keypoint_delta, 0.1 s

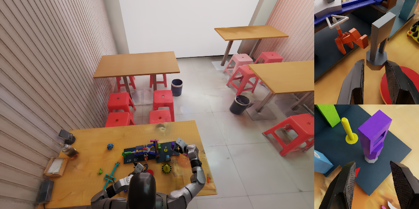R 114 1004 447, -57 71 42, 60 2 80, 39. L -115 1025 317, 53 50 69, 79 1 -62, 23. Camera 1085, -2 74 67, 100 3 0

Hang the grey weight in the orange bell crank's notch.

R500500500497500496503500504 L501504501484502512505502494
